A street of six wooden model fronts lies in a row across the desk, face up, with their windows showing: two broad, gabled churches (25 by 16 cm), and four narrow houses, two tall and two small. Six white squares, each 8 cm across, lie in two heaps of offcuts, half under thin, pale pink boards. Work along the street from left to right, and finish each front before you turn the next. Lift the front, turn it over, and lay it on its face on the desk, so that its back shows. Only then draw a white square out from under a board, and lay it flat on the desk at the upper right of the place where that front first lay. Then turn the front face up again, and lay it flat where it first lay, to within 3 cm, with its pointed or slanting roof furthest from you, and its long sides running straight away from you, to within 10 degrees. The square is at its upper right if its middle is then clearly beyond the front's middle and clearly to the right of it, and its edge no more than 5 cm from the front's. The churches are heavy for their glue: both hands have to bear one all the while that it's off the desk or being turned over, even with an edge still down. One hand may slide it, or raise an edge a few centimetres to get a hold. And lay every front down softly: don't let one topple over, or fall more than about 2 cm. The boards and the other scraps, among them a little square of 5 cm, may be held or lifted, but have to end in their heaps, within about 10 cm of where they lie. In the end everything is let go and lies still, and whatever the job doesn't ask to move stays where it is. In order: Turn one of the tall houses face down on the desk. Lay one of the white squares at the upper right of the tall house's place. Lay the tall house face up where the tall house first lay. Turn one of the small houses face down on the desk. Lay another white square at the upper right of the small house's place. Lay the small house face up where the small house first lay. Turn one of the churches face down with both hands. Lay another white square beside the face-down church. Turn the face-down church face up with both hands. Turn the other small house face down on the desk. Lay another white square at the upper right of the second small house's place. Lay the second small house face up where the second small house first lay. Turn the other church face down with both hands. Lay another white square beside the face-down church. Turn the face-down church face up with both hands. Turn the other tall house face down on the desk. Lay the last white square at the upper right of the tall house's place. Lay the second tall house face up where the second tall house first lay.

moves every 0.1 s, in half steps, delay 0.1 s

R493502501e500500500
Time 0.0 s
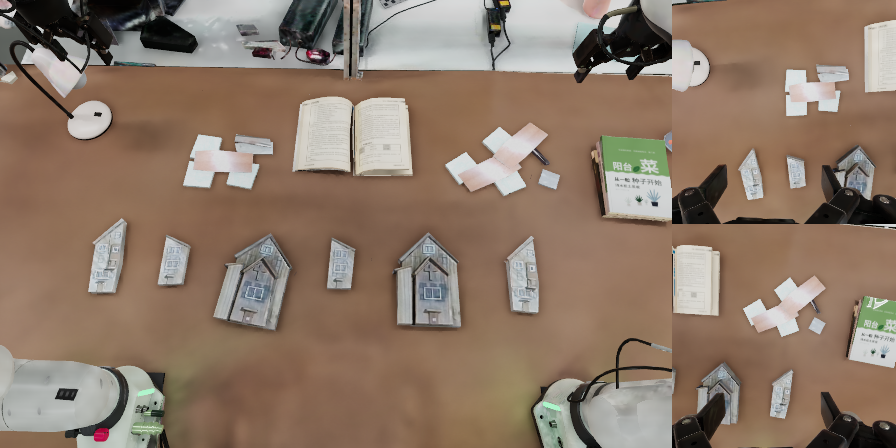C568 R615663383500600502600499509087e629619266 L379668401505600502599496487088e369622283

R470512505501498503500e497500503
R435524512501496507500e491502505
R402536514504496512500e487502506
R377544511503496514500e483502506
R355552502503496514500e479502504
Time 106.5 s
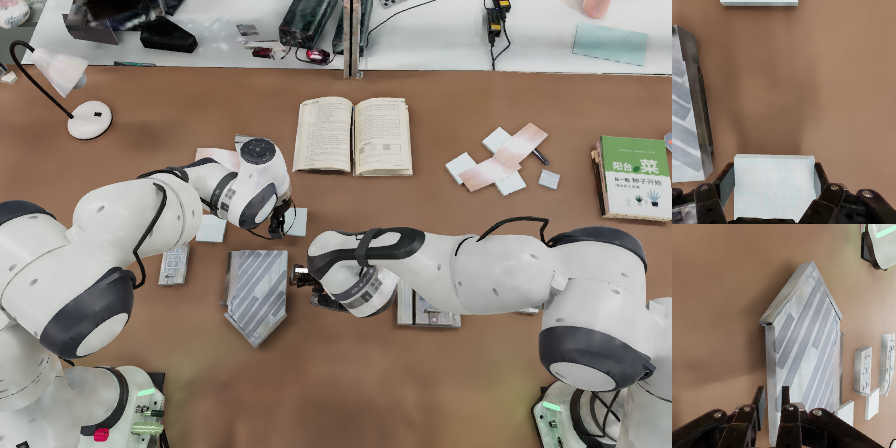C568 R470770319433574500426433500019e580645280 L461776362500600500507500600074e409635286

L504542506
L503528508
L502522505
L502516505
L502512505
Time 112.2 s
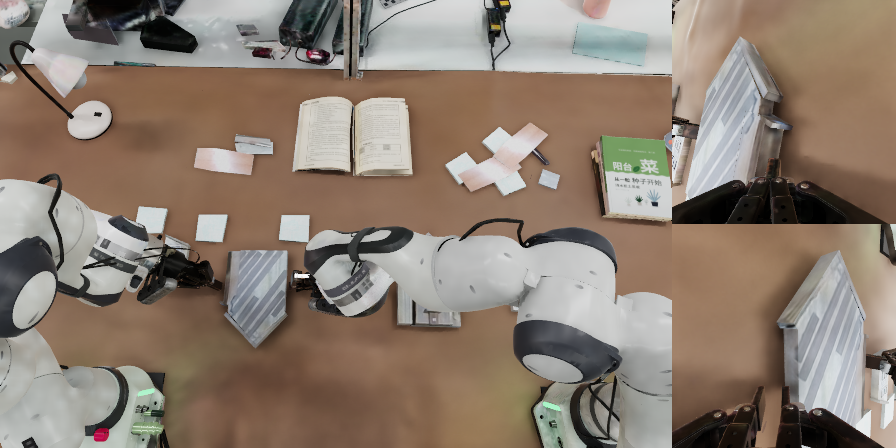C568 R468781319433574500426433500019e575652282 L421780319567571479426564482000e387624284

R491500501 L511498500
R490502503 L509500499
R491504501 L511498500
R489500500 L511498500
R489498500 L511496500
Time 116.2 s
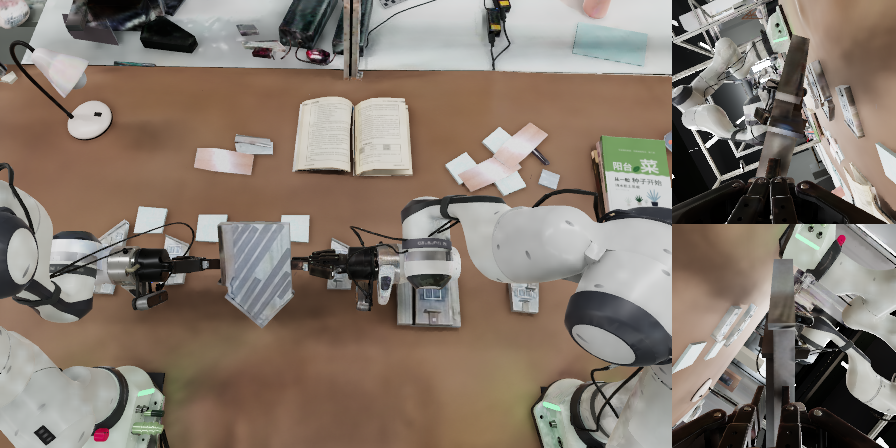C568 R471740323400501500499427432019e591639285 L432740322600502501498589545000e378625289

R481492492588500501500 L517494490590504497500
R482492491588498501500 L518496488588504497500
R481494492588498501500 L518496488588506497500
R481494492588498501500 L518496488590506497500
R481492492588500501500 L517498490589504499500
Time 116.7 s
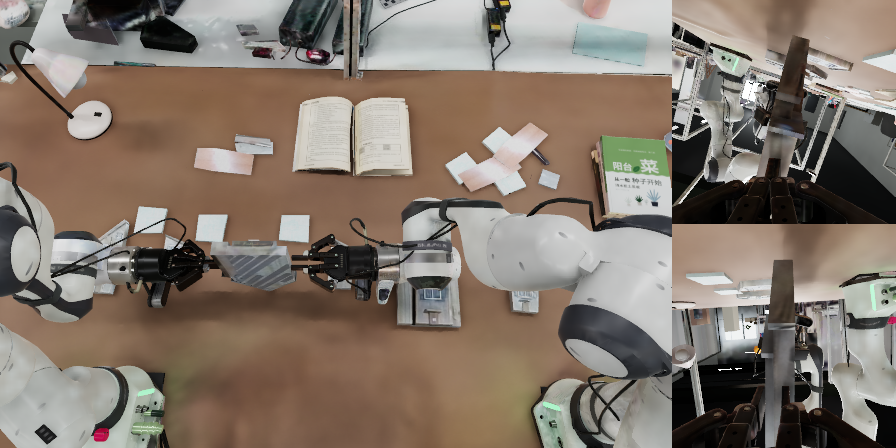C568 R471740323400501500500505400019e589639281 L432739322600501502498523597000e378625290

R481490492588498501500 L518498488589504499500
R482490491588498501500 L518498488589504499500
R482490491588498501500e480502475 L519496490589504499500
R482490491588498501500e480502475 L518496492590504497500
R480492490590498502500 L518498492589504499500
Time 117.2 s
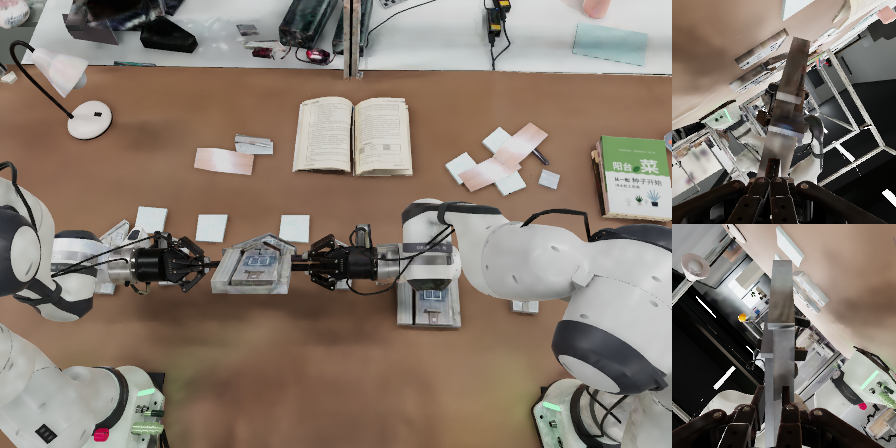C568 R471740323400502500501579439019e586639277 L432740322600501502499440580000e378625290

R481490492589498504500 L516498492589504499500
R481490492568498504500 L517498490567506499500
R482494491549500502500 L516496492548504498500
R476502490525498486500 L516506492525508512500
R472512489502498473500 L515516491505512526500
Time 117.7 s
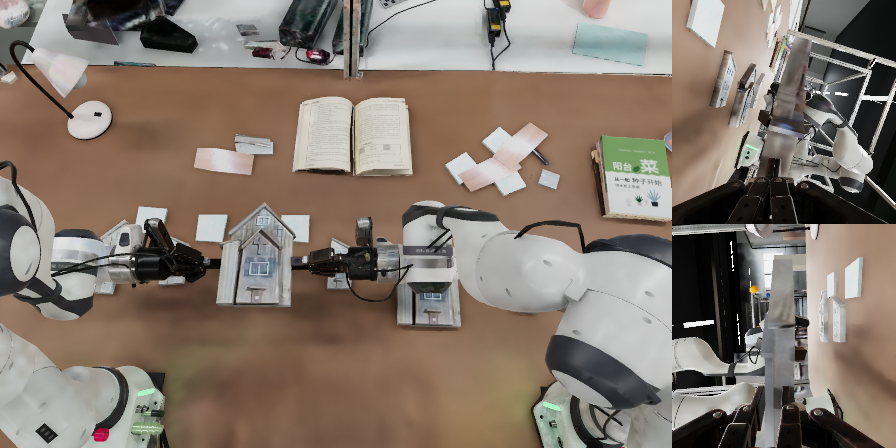C568 R471740323400503501503600499019e584639273 L432741322600503501502404528000e377625289

R466528488497498464500 L508530490500514532500
R460540488499498470500 L501546487498512532500
R460564488499496471500 L500568485497512529500
R461566491497498475500 L503564488498512525500
R464542494499498482500 L503548493500510517500
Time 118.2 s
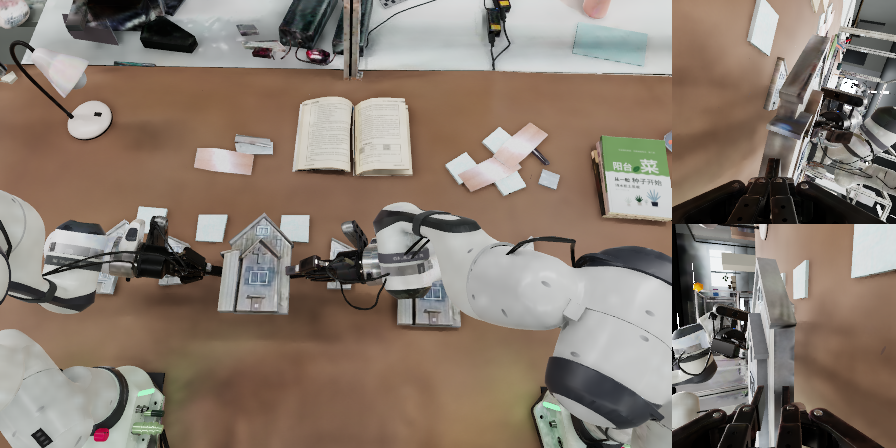C568 R468754321406533501533594500019e581639269 L429754321595531492532409526000e375622282

R464542492499498480500 L503550493499508519500
R463550491498498478500 L503552493500508522500
R466544493499498482500 L505544493499508519500
R467540491497498480500 L509536495499508519500
R467536495498500473500 L508538497498508525500
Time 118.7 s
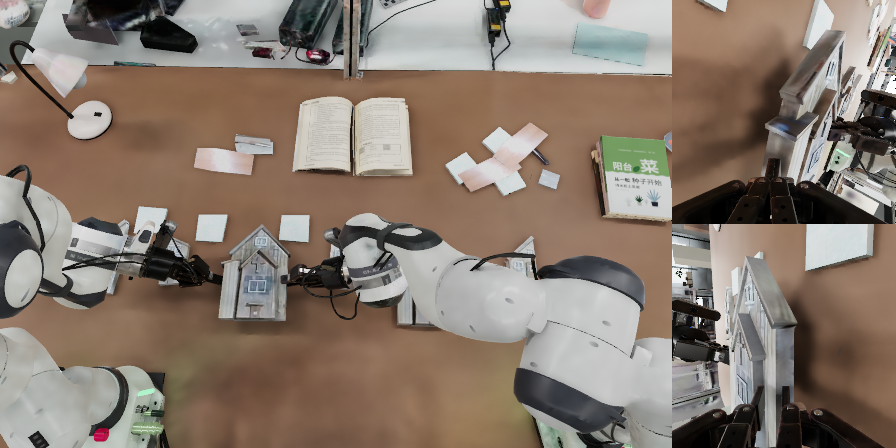C568 R464769320415552501552585500019e573647268 L425768320586550486552418523000e382624285

R467538495499500465500 L508540497498510532500
R471534491498498467500 L510526496499510530500
R477516497497498486500 L514512497498506514500
R485506500 L516504498
R484500498498500506500 L517502496499500493500
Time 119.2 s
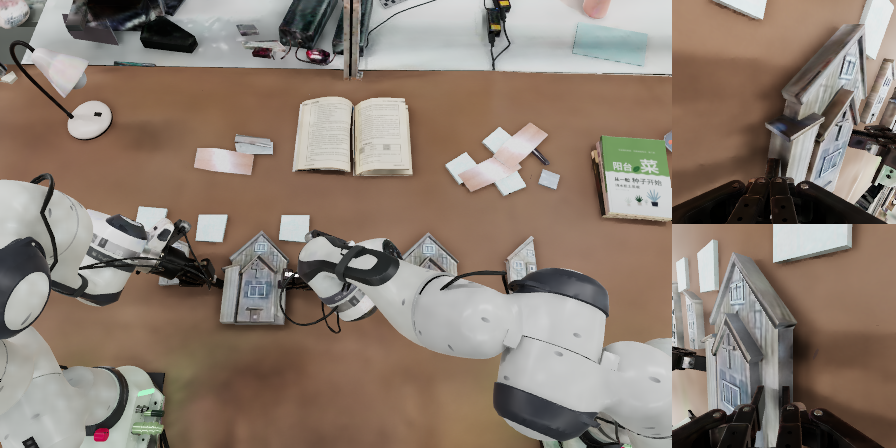C568 R462778319430571501571570500019e567653266 L423778320570569481571432519000e386624283

R483498500 L515504500
R491496496 L509498499
R497496497 L504494500
R503492497 L498492499
R512492498 L489492500
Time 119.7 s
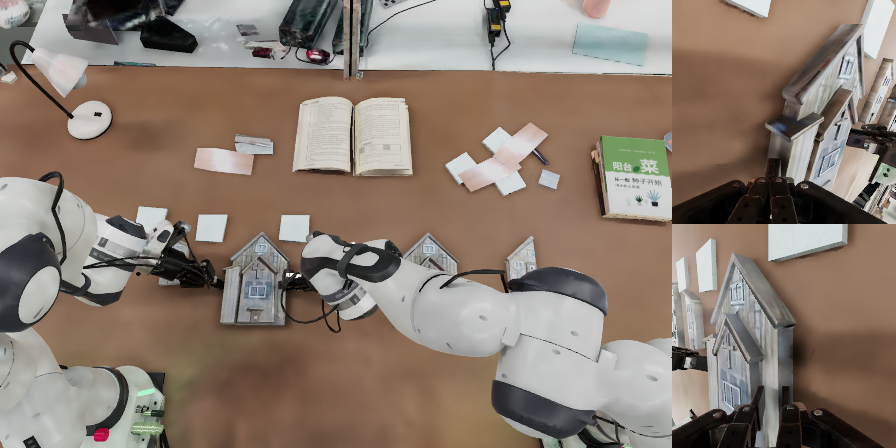C568 R462779319429570501570571499019e568653266 L423779320572567481570431519000e386624284

R517486500 L485484500
R518480499 L484474498
R512444498500498500540 L488438497498500499540
R510416497500498500540 L490412498499500502540
R509442499501500498540 L494436498500500500540
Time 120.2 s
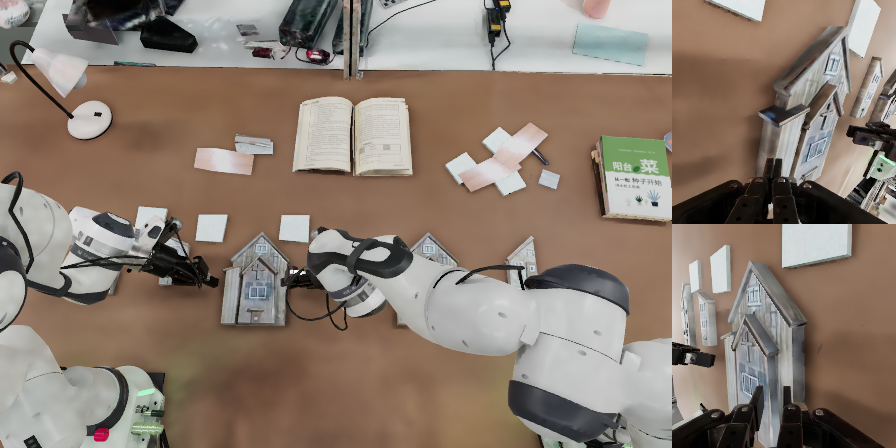C568 R464769319428569500569572500026e571648266 L421770320572567481569431519008e379621279

R508490497499500497540 L494482493500500500540
R504524495499500497540 L497516492497502503540
R497508501500500500540 L505504504499502502540
R498496504500500500532 L503496503500500500540
R502500501501500498524 L498498499500500500538
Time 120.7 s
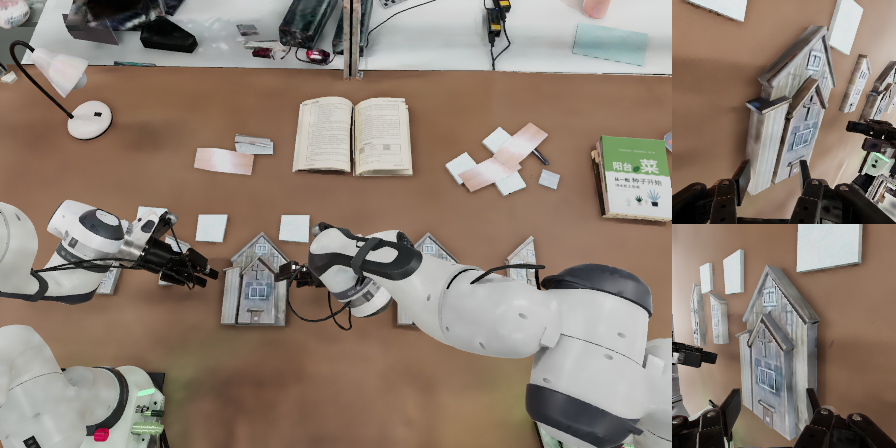C568 R465765319428569500569572500068e575644265 L420765320572567480570431520054e368618272

R503504499499500497515 L498498499500500500529
R499502497500500500507 L500500500500500500520
L500500500500500500511
hold
hold
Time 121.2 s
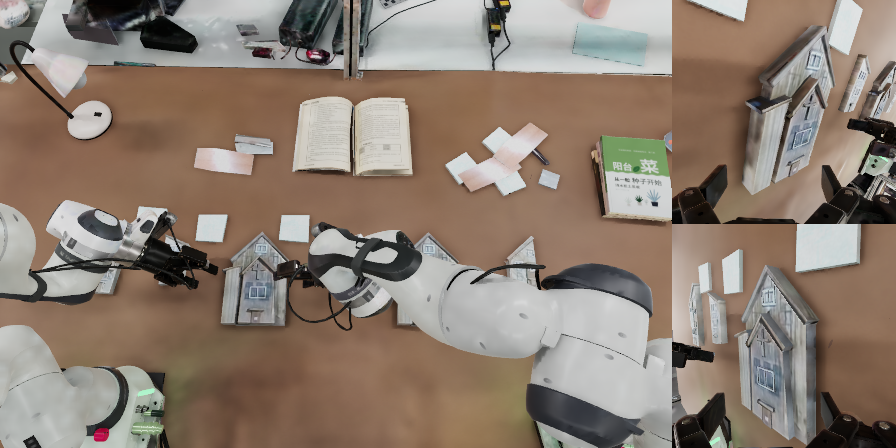C568 R465765319428570500570572500087e575643265 L420765320572567480570431520088e368618271

hold
R519504512499502487500
R539506522498502473500
R548506526496502466500
R547504521496502468500
R549508522496504468500
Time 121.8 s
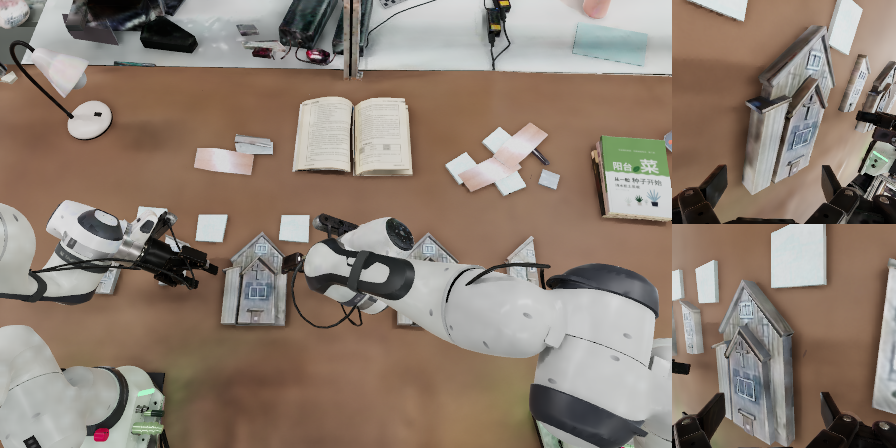C568 R472767324442581501581558497087e575642264 L420765320572567480570431520088e368618271

R549506522496504468500
R549504524498502467500
R549504524498502467500
R548506526498504467500
R545508527500504468500
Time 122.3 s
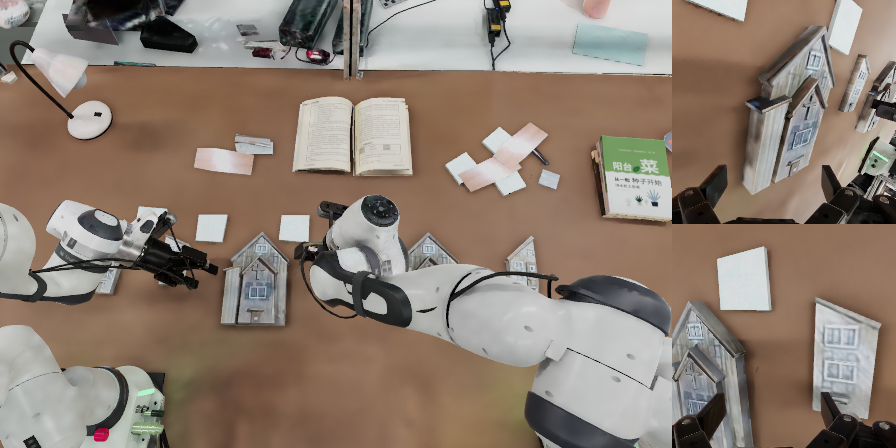C568 R485768330467594500594533494087e575642261 L420765320572567480570431520088e368618271

R543506526499504470500
R536504519499504476500
R528502516499504480500
R518500509500502489500
R512500507502500490500
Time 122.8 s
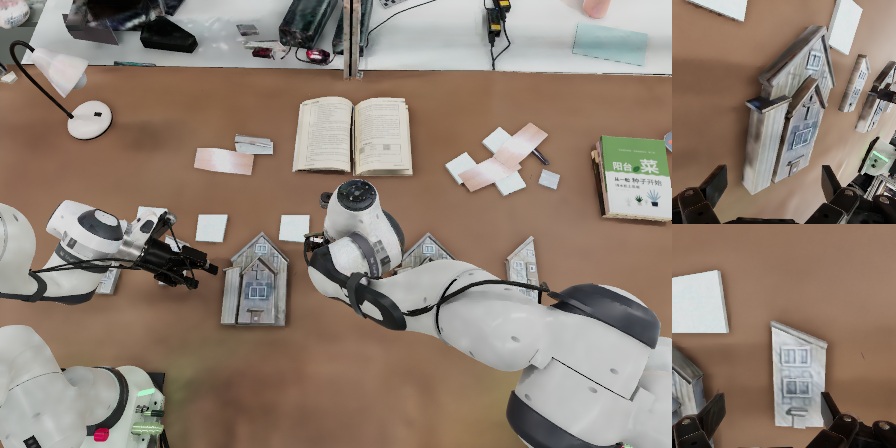C568 R494770336488599499599512491087e572645259 L420765320572567480570431520088e368618271

R516500509500502489500
R518502509501502487500
R514500508500502489500
R515500506500502489500
R514500508499502491500
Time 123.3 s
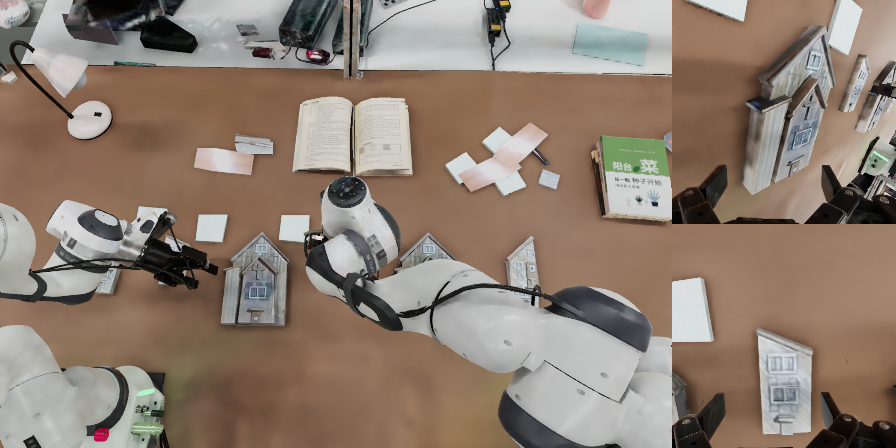C568 R497771337496600500599504490087e570647259 L420765320572567480570431520088e368618271

R513500510501502492500
R509500506
hold
hold
R504498500
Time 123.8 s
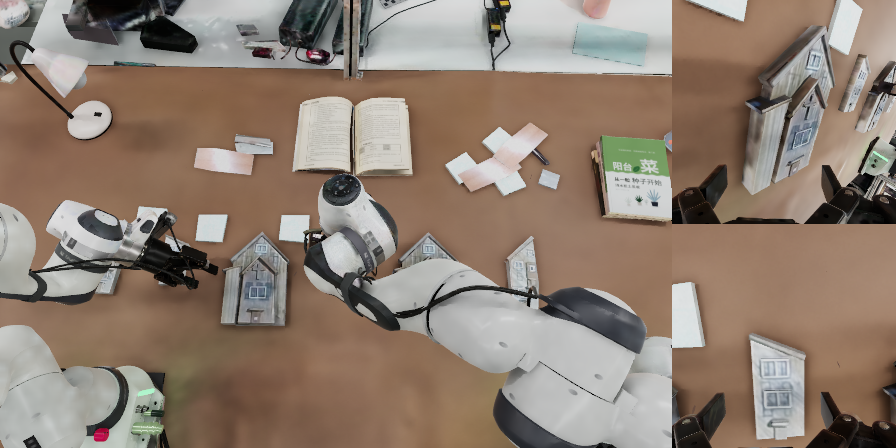C568 R499771338500600500599500490087e569648259 L420765320572567480570431520088e368618271

hold
hold
hold
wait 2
R500522500
R500544500
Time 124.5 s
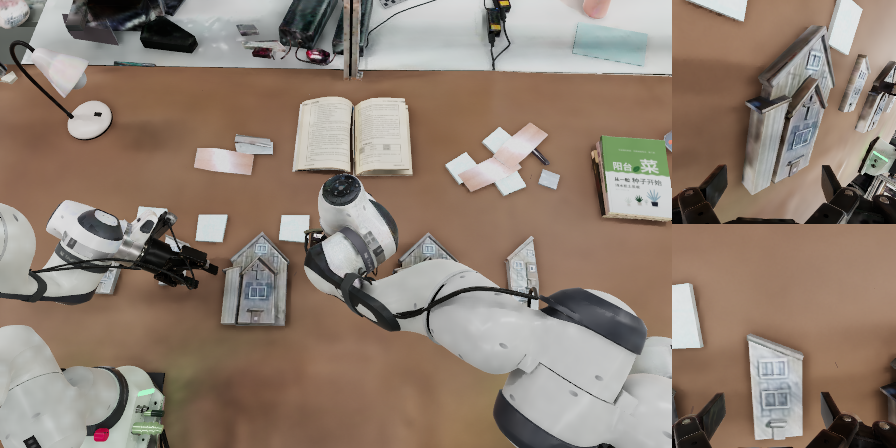C568 R499771338501600500599499489087e569649259 L420765320572567480570431520088e368618271

R499558502
R497554503
R495536502
R495528502
R495520502
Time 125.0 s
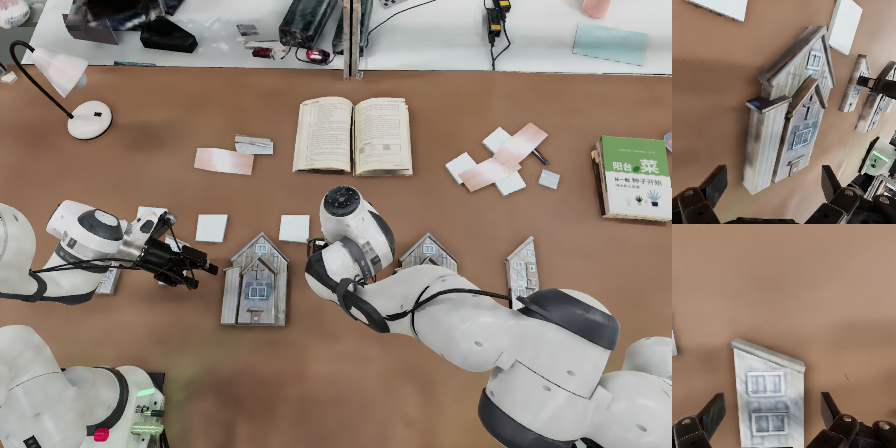C568 R500783338501600500599499489087e565654260 L420765320572567480570431520088e368618271

R496516500
R496510500
R496506500
R497504503499498502460
R497502503499498502460
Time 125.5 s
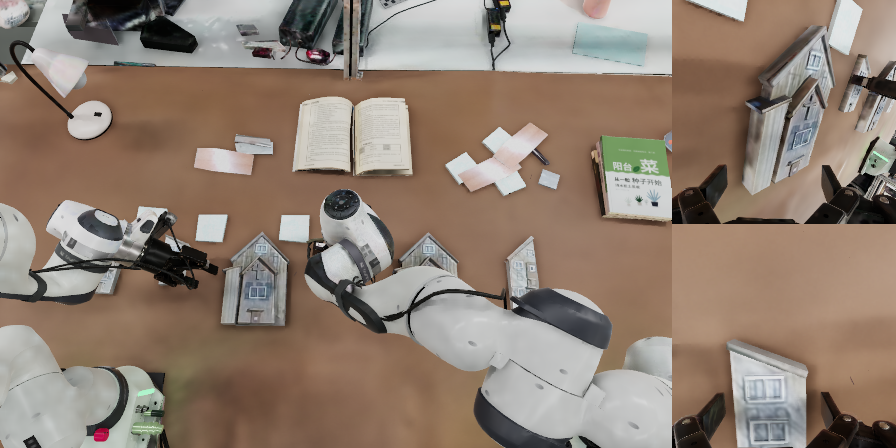C568 R500785338501600500599499490086e564656260 L420765320572567480570431520088e368618272

R497502501499500502460 L523494503502500494500
R498502499500500500460 L547486506505498489500
R498502499500500500460 L559482509504498484500
R500502500500500500460 L553484508505498487500
R500482500500500500460 L549482511505498487500
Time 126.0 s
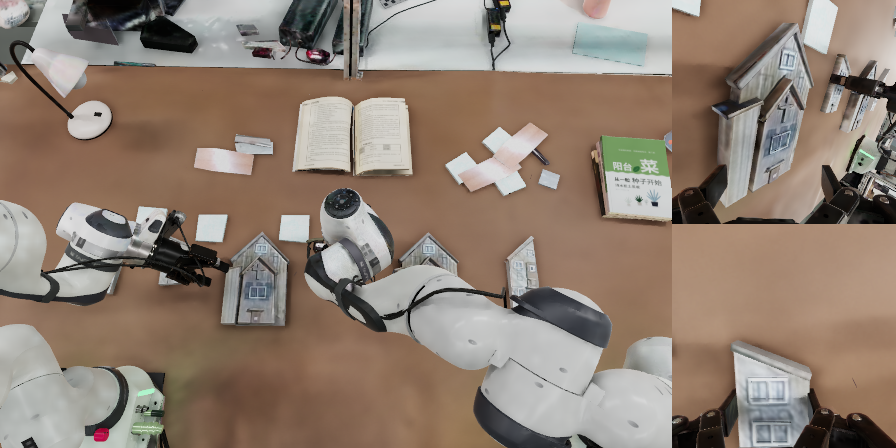C568 R500785338500600500599500490064e565655261 L429762321577561483564425518088e371618272

R500464500500500500460 L553482508505498487500
R502436501500500506490 L551482508504498484500
R506424500499498513490 L546486508503498486500
R509444499499498513490 L532490506504498491500
R507462499500498522490 L536488506504498491500
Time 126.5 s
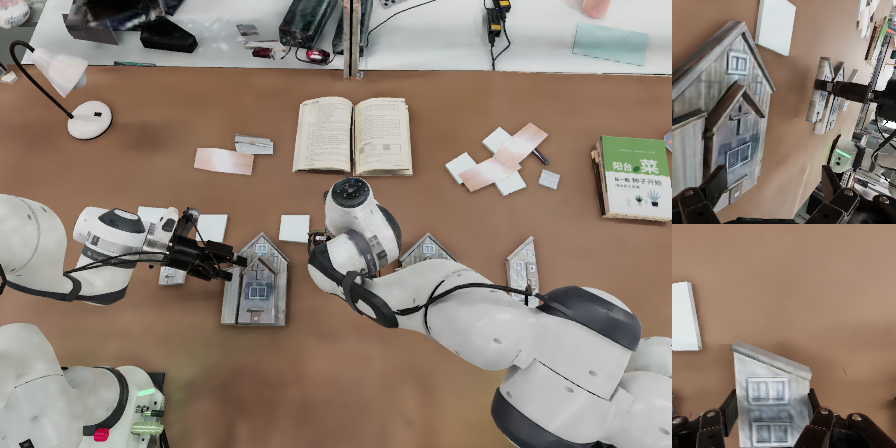C568 R499773339494600500599506490063e570648260 L442758323584552487554417515088e375619274

R504470500502498533490 L545482507505498489500
R511466500501498539490 L555482509503500486500
R513464501499498539490 L555484509503498486500
R504472500501498539490e556462531 L552484510506498485500
R504476500501496539490e552470532 L553482508506498485500
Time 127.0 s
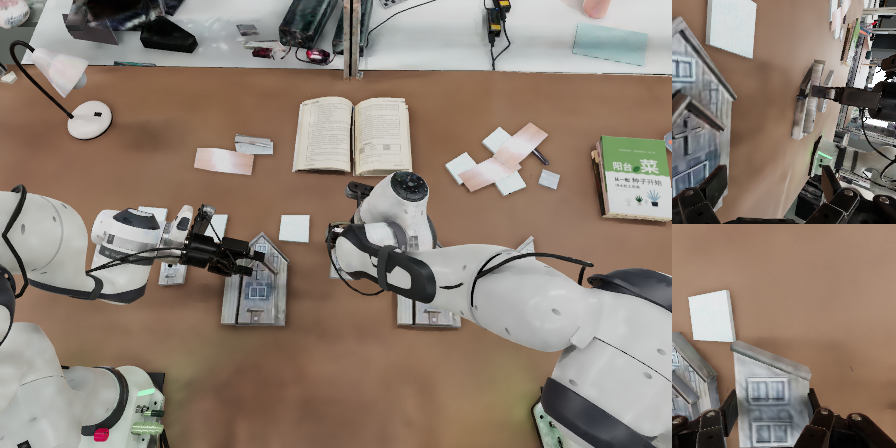C568 R500764340465594500593535492063e581637263 L454753325590543490544411513088e381620275

R508472501501496539490 L552480510503498486500
R506468502501498539490 L552482510505498487500
R504472500502498538490 L553482508505498487500
R505472498502498538490 L553482508504496484500
R506468502501498539490 L552482510504496484500
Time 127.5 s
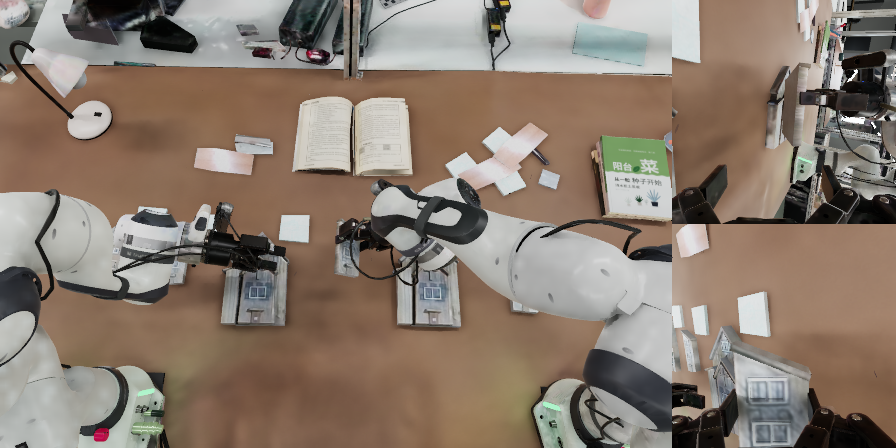C568 R502758340435576500576565494063e592631269 L468748327595532493532406509088e387622277

R507468503503498540490 L552482510505498487500
R506468500503498540490 L552482510505498487500
R504470500504498538490 L552480510503498486500
R506468500504498538490 L550484509504498484500
R508468501502498538490 L552482510506498485500
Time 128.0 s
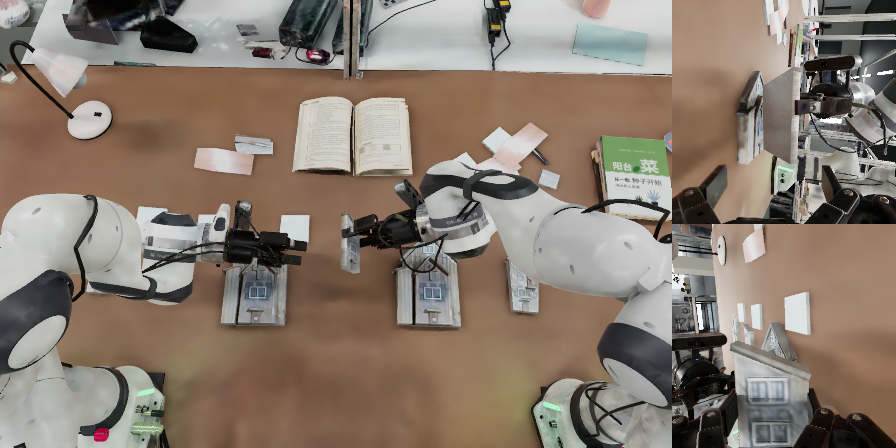C568 R503750341413549500549587496063e597630273 L482744329598520496520402505088e395625279

R508470501501498539490 L552482510505496487500
R507472503504500538490 L553480508505496487500
R507472503504500538490 L552478510503498486500
R507470499502500538490 L551482512503498486500
R508470501503498536490 L548490509504498491500
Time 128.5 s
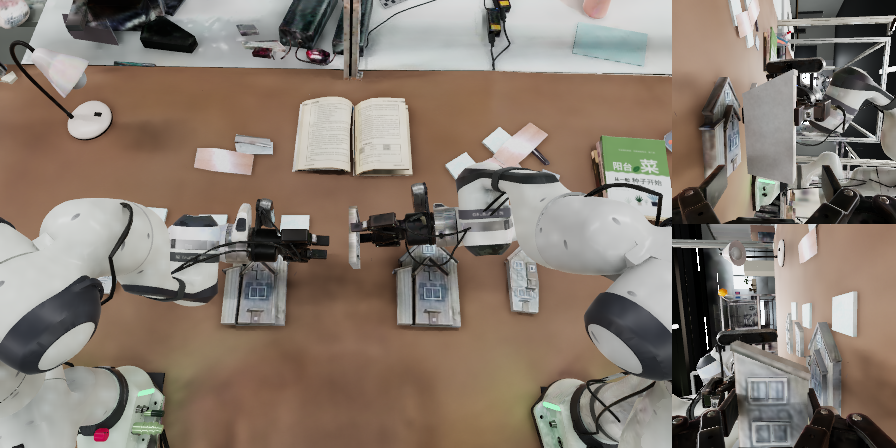C568 R505743342401516501516599498063e598633280 L496739332600507499507400501088e402628280

R506476500502500531490 L545498501
R502480501501500524490 L535500499
R498488499502500512490 L526500504
R498492499 L522500505
R500492500 L518500503
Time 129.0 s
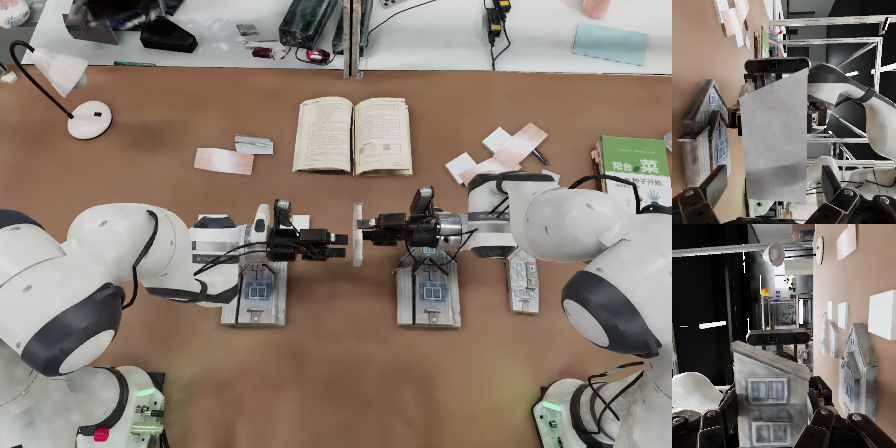C568 R507739343400496501496600500063e595638286 L506738332600505499505400499088e407631281

R501496498 L516498502
R500496496 L510498502
R499496497 L510498502
L512498503
L514498502
